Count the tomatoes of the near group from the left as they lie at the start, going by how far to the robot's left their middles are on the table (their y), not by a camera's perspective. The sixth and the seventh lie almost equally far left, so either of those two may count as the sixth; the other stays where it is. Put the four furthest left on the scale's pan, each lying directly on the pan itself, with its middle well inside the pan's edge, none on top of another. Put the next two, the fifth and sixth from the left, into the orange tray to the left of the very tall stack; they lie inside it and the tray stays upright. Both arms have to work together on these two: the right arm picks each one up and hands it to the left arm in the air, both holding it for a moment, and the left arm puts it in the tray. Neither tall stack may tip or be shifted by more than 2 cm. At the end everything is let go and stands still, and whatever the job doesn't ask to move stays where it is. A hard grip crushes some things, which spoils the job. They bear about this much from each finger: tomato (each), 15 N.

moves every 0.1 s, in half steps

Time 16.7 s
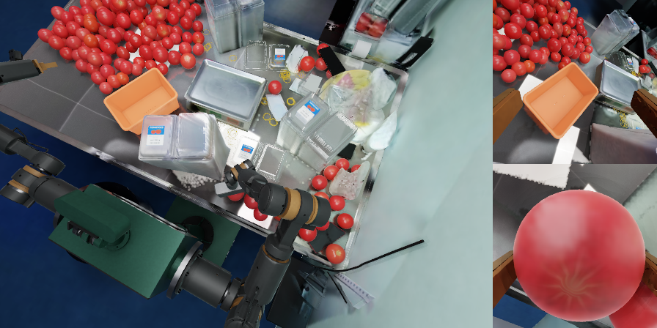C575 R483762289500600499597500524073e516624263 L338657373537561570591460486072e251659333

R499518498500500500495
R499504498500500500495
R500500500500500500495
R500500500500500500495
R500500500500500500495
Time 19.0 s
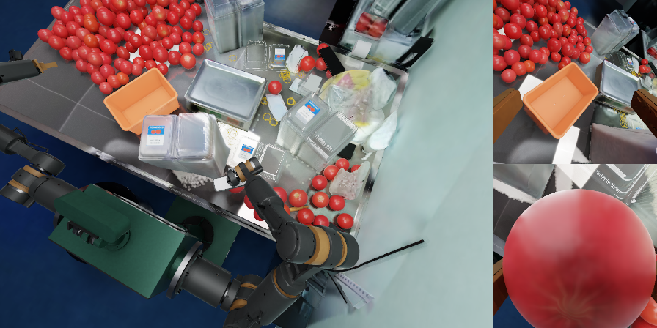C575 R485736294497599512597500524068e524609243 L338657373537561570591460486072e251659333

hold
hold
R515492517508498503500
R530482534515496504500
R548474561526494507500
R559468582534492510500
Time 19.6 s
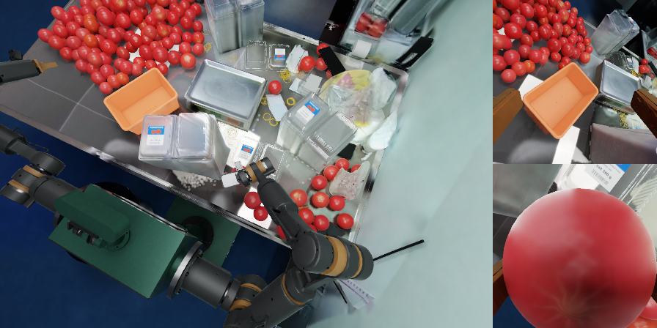C575 R492732304492596527596500528068e532611239 L338657373537561570591460486072e251659333

R552470599537494511500
R542474611537494511500
R525482617532496511500
R511488622530500510500
R494498622526502507500
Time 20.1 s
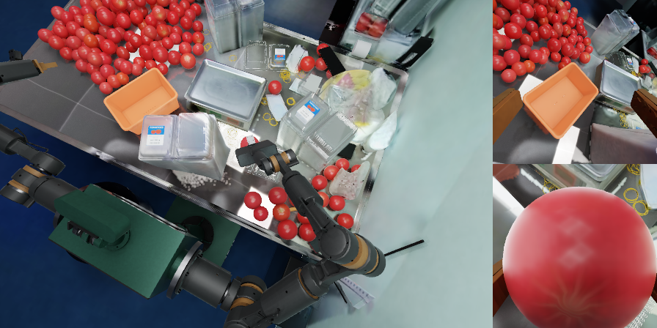C575 R499726335482582555595500531068e544620243 L338657373537561570591460486072e251659333

R483502623523502506500
R476506622523502506500
R475508620523504506500
R475508620521504507500
R473506621521504507500
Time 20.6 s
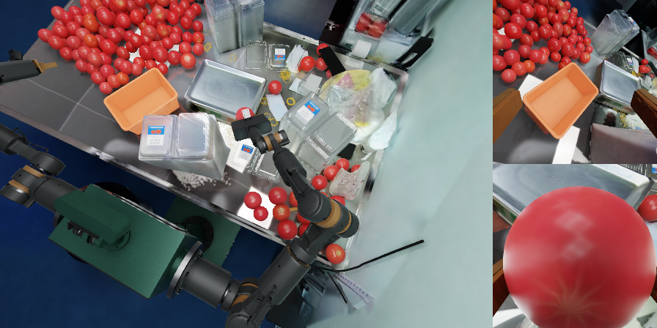C575 R493727368480567572596499528068e537633261 L338657373537561570591460486072e251659333

R473506621521504507500
R473508621521502507500
R473508621521502507500
R474508618521504507500
R473508607519504506500
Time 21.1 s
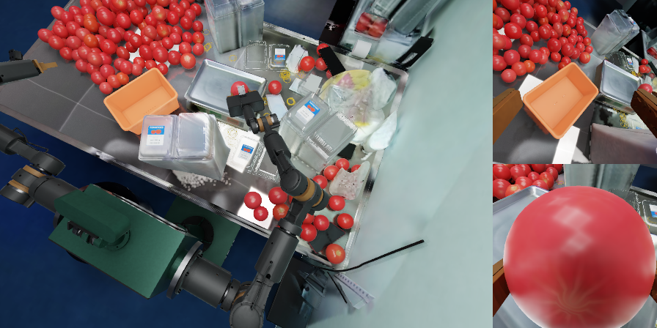C575 R487728400479550584597499525068e530655277 L338657373537561570591460486072e251659333

R473514598516504505500
R470524582512502505500
R464534567506500504500
R465540551
R468542538
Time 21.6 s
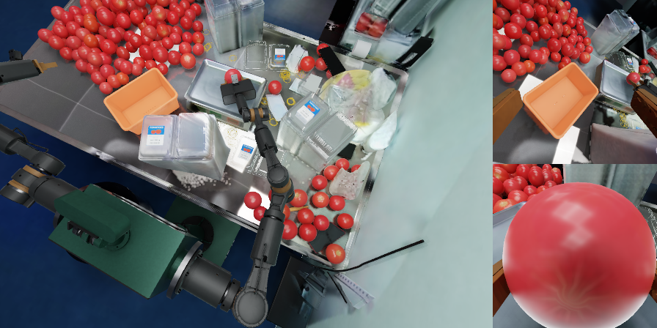C575 R479736419479542588597499524068e522681286 L338657373537561570591460486072e251659333

R480536523
R491532509
R499518503
R500504500
hold
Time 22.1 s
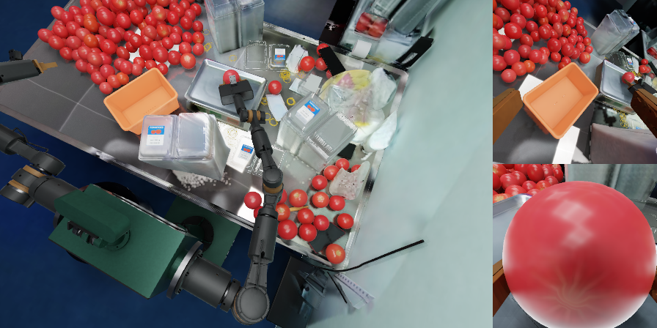C575 R477740421478542588597500524068e518690287 L338657373537561570591460486072e251659333

hold
R498500501500500500514
hold
hold
hold
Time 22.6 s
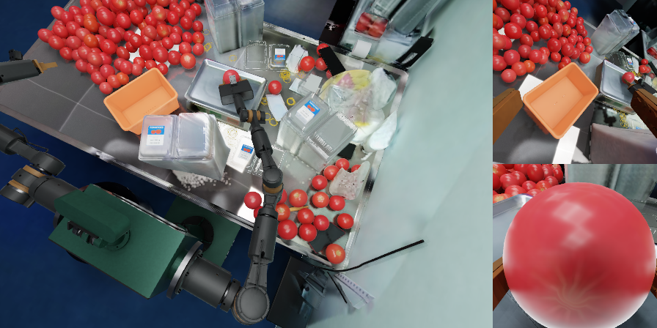C575 R477740421478542588597500524071e518690287 L338657373537561570591460486072e251659333

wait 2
R499508498
R501516497
R501520497
R501520497
R499514498
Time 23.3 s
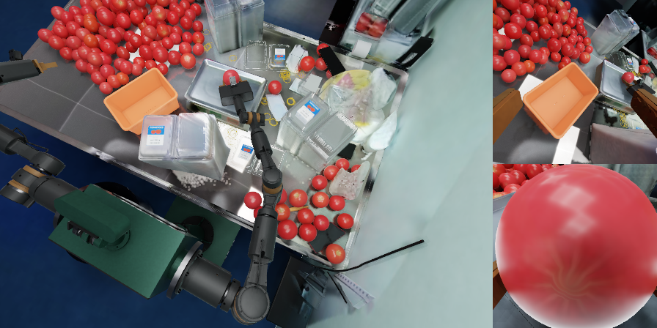C575 R477743421479541588597499524072e518692287 L338657373537561570591460486072e251659333

R499510498
R499506498
hold
R503498492
R505494484
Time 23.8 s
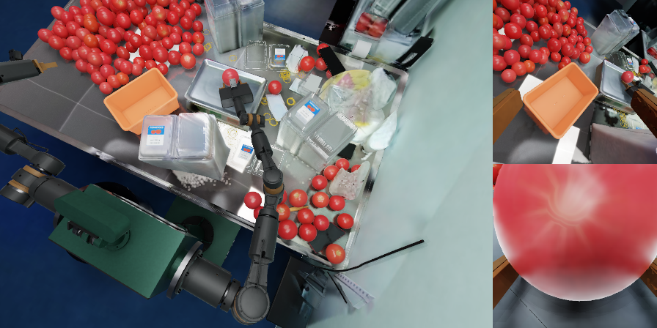C575 R477745420478542588597500524072e519692286 L338657373537561570591460486072e251659333

R508490480
R506492477
R507490474
R509488473
R509486469
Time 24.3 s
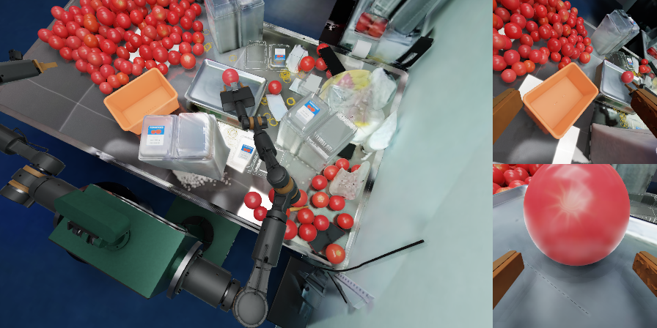C575 R479742413478542588597500524072e524679285 L338657373537561570591460486072e251659333

R509484464
R507490479
R504498496
hold
hold
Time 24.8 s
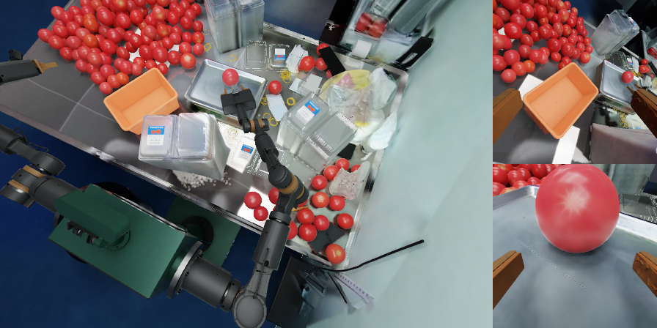C575 R479740409478542588597499524072e526671283 L338657373537561570591460486072e251659333

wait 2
R506490477
R513482451496498497500
R529478419483494493500
R538478396472490489500
R546472386470488486500
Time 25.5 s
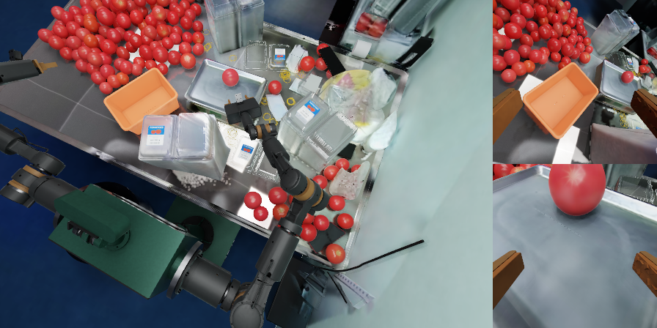C575 R486736390477556579596498530072e533653275 L338657373537561570591460486072e251659333

R545472379469488487500
R545470379469488487500
R543470380469488487500
R538474378470490488500
R535478378470490488500
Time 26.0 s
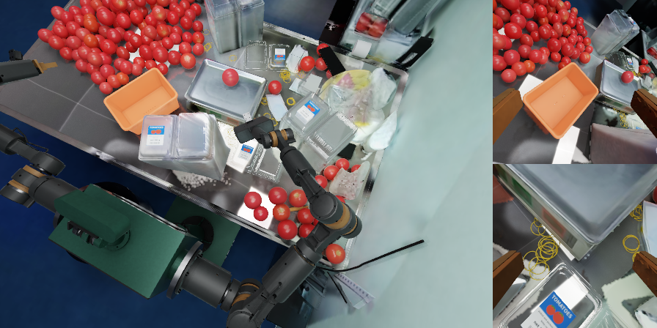C575 R496731356477580555591497541072e545634257 L338657373537561570591460486072e251659333

R530482376469492487500
R524486374471496487500
R516492371471498487500
R514494372471500487500
R507498371471502487500
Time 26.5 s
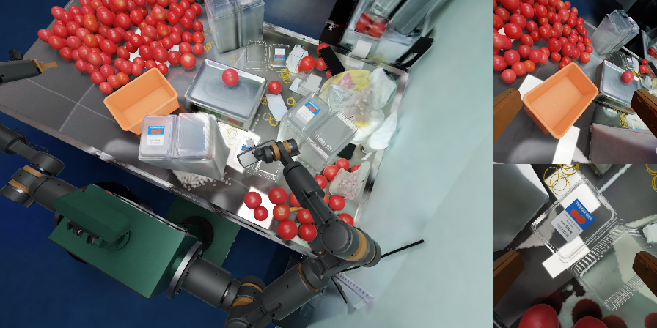C575 R501729321487595530590499544072e545621243 L338657373537561570591460486072e251659333

R505500370471504487500
R505502370472504489500
R505502370474504488500
R504516377474504488500
R503528385474504488500
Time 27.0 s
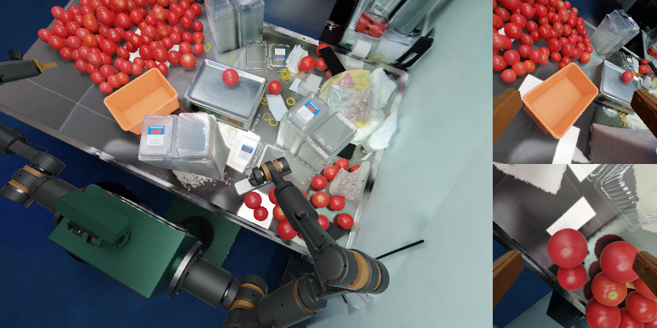C575 R502732287498600505591500540072e540612234 L338657373537561570591460486072e251659333

R501562426483502493500
R500592469494500496500
R502586486
R501566493
R501534497
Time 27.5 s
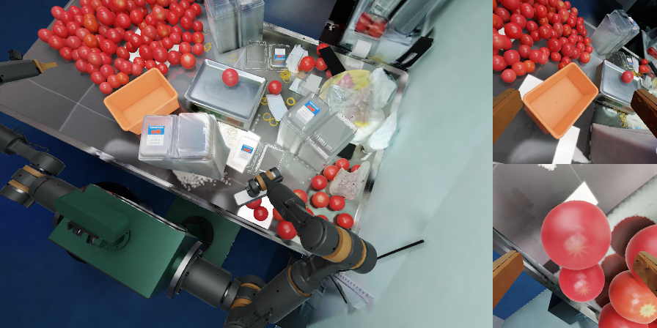C575 R503750280501600499592500540072e536616245 L338657373537561570591460486072e251659333

R501510497
hold
hold
R499524498
R501548497
R502550495
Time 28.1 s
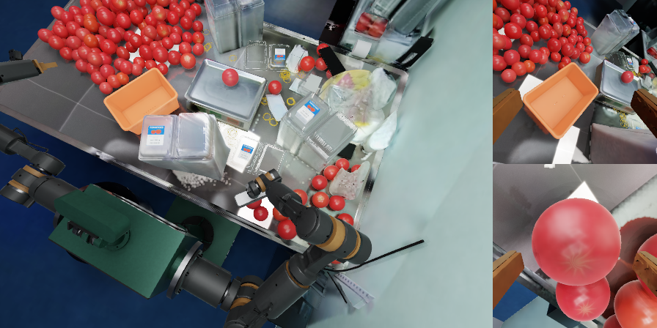C575 R503756280500600499592500540072e534619249 L338657373537561570591460486072e251659333

R500544496
R499538498
R499532498
R499518498500500500495
R501506497500500500495
